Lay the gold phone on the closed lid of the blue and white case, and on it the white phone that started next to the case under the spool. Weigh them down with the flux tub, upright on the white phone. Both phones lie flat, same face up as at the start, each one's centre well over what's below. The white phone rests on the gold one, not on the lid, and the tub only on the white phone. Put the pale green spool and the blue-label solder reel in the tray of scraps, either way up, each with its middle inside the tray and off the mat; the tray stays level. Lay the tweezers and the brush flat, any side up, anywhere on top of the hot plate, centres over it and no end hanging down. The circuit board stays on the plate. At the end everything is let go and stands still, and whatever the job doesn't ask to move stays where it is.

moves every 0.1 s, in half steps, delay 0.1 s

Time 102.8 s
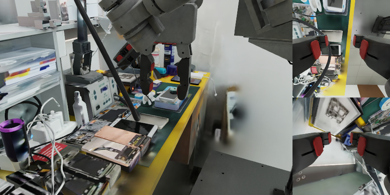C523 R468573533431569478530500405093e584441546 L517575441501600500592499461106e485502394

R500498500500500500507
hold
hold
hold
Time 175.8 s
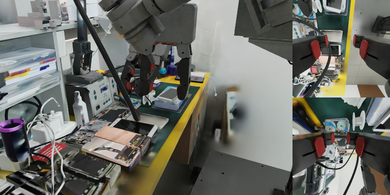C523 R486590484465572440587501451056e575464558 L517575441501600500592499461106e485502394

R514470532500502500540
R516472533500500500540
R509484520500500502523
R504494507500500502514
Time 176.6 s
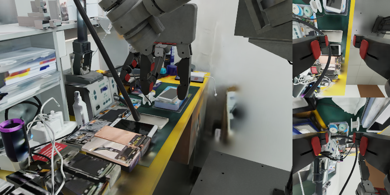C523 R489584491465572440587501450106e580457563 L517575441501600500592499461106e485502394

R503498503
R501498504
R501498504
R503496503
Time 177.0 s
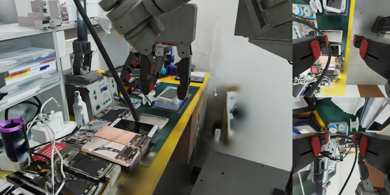C523 R490584491465572440587501450106e580457563 L517575441501600500592499461106e485502394

R503496503
hold
hold
hold
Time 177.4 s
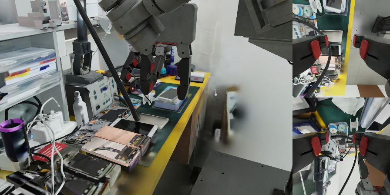C523 R490583492465572440587501450106e581456563 L517575441501600500592499461106e485502394

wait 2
R513504513506498499500e503490495
R547512550516490496500e512466489
R591520606529482493500e526440481
R629518658541478490500e543418475
R653502700544480485500e557408470
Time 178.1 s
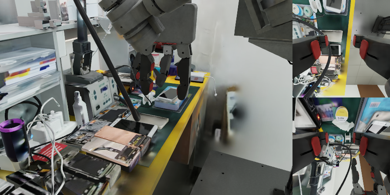C523 R505586508473582450591505459106e585447560 L517575441501600500592499461106e485502394

R668480719543488481500e566408468
R670458712538496480500e574414468
R659446682531502482500e573428468
R627448634522506489500e559446473
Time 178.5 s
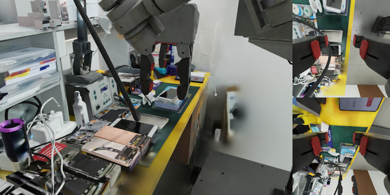C523 R541582553489596476594503467106e598430554 L517575441501600500592499461106e485502394

R579466573511504493500e537470483
R529486526e513490495
R503496505
hold
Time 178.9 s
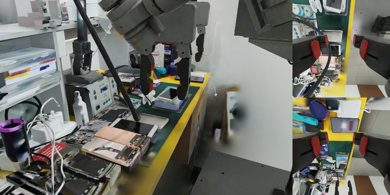C523 R555576567493598483594501465106e605423551 L517575441501600500592499461106e485502394

hold
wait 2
R504512499
R506524499502502500500
R508528498
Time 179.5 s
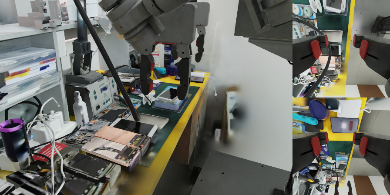C523 R556577566493598483594501465106e605424551 L517575441501600500592499461106e485502394

R506520501
R504520501502500500500
R504524499
R506528499502502500500
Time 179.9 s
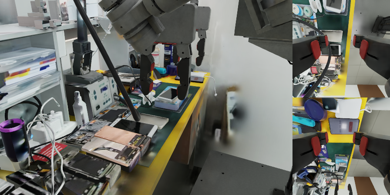C523 R557582566493598484593501465106e604425552 L517575441501600500592499461106e485502394

R506528501
R506526501
R504520499
R502518500
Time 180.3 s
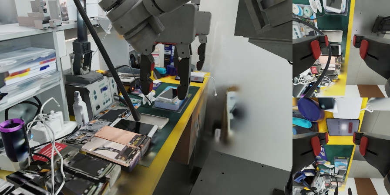C523 R558588566493599485593501464106e602427554 L517575441501600500592499461106e485502394

R502520500501500498500
R504520499
R504518499
R502516501
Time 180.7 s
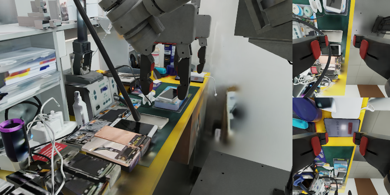C523 R559592566494599485593500464106e600428555 L517575441501600500592499461106e485502394

R502514500
R502512500
R502512500
R502510500
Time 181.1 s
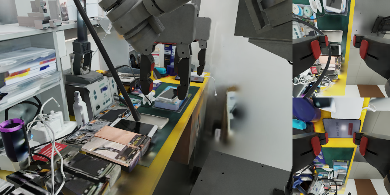C523 R559595566494599486593500464106e599430556 L517575441501600500592499461106e485502394

R500506500500502500500
R500506500
R500508500
R500508500
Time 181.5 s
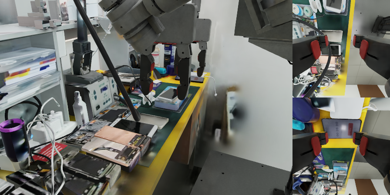C523 R559596566494599486593500463106e599430557 L517575441501600500592499461106e485502394

R500506500
R500506500
R500506500
R500506500
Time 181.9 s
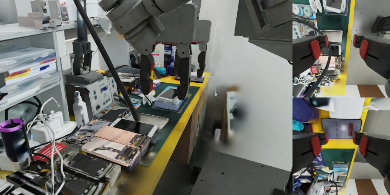C523 R560598566494599486593500463106e598431558 L517575441501600500592499461106e485502394

R500504500
R500504500
R500504500
R500506500
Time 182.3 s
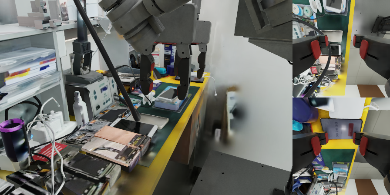C523 R560599566494599486593500463106e598432558 L517575441501600500592499461106e485502394

R500506500
R500504502
R500504500
R500504500
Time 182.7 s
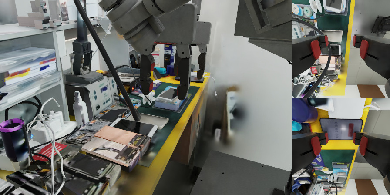C523 R560600566494599486593500463106e597432559 L517575441501600500592499461106e485502394

R500504500
hold
hold
hold
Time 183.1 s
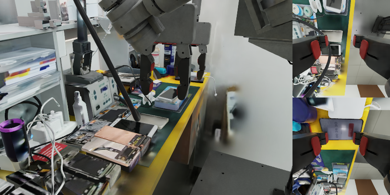C523 R560600566494599486593500463106e597433559 L517575441501600500592499461106e485502394

hold
R498502500502500501500
hold
R500500500
R500500500
R500498500
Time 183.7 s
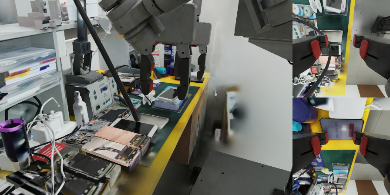C523 R559600566493599487593501463106e597432559 L517575441501600500592499461106e485502394

R500496500
hold
R500502502
R500504500498498499500
R497502495498500499500
R492502492
R486502485502504500500
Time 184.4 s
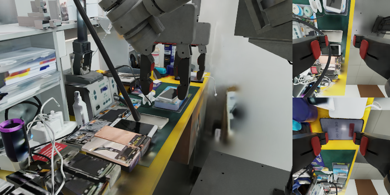C523 R559600565494599486593500463106e597433559 L517575441501600500592499461106e485502394

R483502479500506500500
R500500500500500500500
R500500500500500500500
R496506493
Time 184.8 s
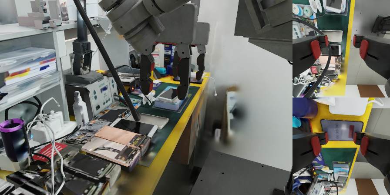C523 R558600564494599485593500462106e596433558 L517575441501600500592499461106e485502394

R497500495
R500500498
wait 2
R498500499
R495500495502504500500
R494502491
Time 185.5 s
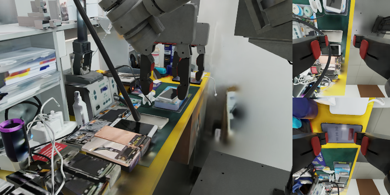C523 R556601563493599486592501461106e596433557 L517575441501600500592499461106e485502394

R491502490500504500500
R500500500500500500500
R500500500500500500500
R515508492
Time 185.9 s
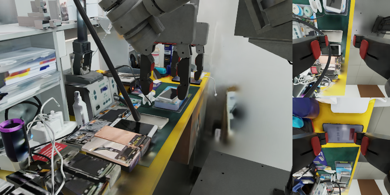C523 R555600563493599487591501460106e595433556 L517575441501600500592499461106e485502394

R509504504
R524508496
R513502503e504500507
R527512493e503504512
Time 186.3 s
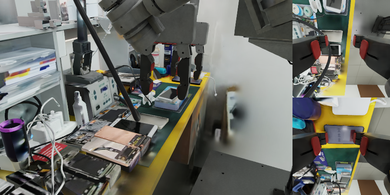C523 R555600565492599487591502460106e596433557 L517575441501600500592499461106e485502394

R511504495
R509508496
R505504497
hold
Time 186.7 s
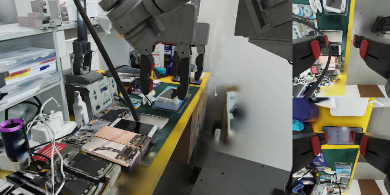C523 R556600565493599487591501459106e596433557 L517575441501600500592499461106e485502394

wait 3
R501486498
R501470498
R500444502
R498424507
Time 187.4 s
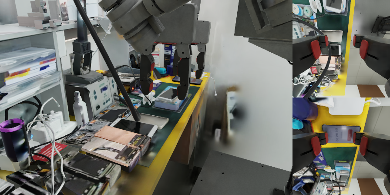C523 R557596563493599486591500459106e598430556 L517575441501600500592499461106e485502394

R496418507
R498418507
R501452504
R500486498
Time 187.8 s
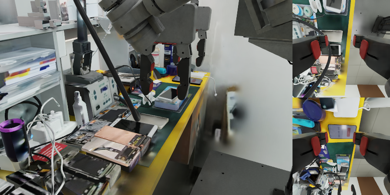C523 R556580565493599486591501459106e604424549 L517575441501600500592499461106e485502394

hold
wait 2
L504502509502498500500e501500504
L516506539505496495500e506500507
L527512576509494487500e510500514
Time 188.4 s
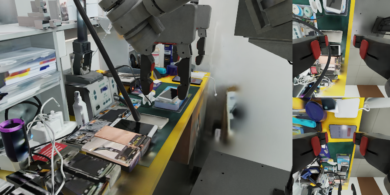C523 R556579565493599486591501459106e604423548 L517575442502600501592499462106e485502394

L531516610513494485500e513502520
L523520637517492484500e516500525
L508522654521492485500e518502524
L489524661522492490500e521502526
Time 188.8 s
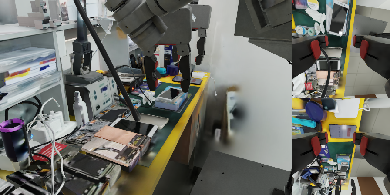C523 R556579565493599486591501459106e604423548 L523579467513598512594492466106e488502399

L472524659523490494500e521500528
L455526647522492499500e520500524
L444526625519494504500e520500522
L442522600518494506500e517502519
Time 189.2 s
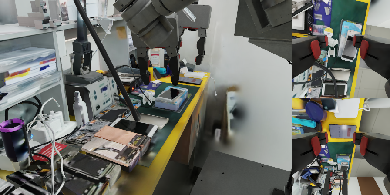C523 R556579565493599486591501459106e604423548 L515584500515595529595494471106e492502404

L454516573514496505500e511502512
L469510542507498502500e509498510
L489504515e505498505
hold
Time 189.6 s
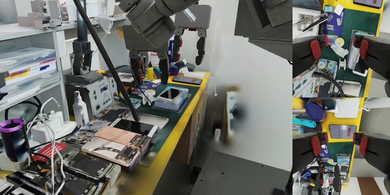C523 R556579565493599486591501459106e604423548 L507588512511593536596499473106e494503406

hold
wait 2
L499510502500500502472
L497522503500500502472
L499528502
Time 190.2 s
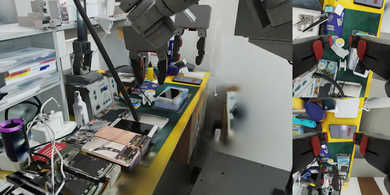C523 R556579565493599486591501459106e604423548 L507589513511593536596500473072e495504406

L499528504500500500510e520538507
L499528504e525542508
L499528502
L497526503500500500510
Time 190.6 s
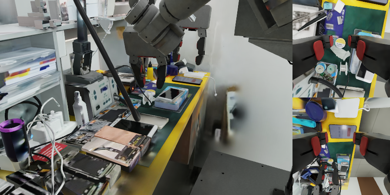C523 R556579565493599486591501459106e604423548 L506595514510592537596500473076e498509407

L497528505
L497526505
L499518502500502500507e513518503
L500510500500500500505e511516503
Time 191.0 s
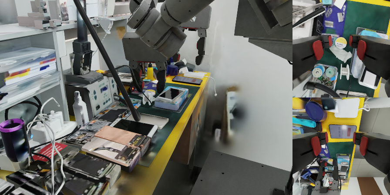C523 R556579565493599486591501459106e604423548 L506600515511592537596500473080e499512407

L502504500500500500460
L500504500500500500465
L500506500500500500460
L500504500500500500480
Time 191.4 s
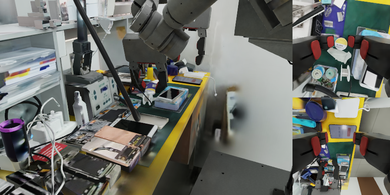C523 R556579565493599486591501459106e604423548 L506601515511592537596500472030e500514408

L502502500500500500484
L500504500500500500484
L500504500500500500485
L500504502
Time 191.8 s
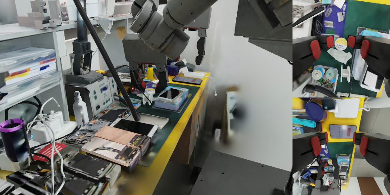C523 R556579565493599486591501459106e604423548 L506601516510592537596500472027e500514408

L500500500500500500490
L500500500
L496504491
L497494497
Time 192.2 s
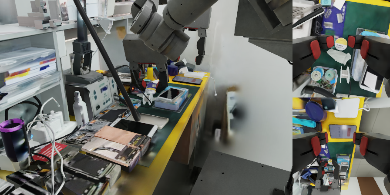C523 R556579565493599486591501459106e604423548 L506601516511592538596500473027e500514407

L500500498496500501490
L500504500
L500504502
L500504500
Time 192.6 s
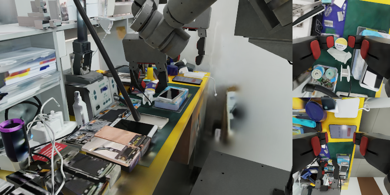C523 R556579565493599486591501459106e604423548 L506601515510593536596500473027e501513408

L500504500
L500506500
L500490500
L502476500
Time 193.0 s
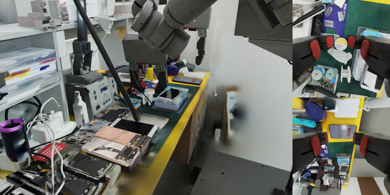C523 R556579565493599486591501459106e604423548 L505602516510593536596500473027e501513408

L502456500
L500436500
L500422500
L500414500
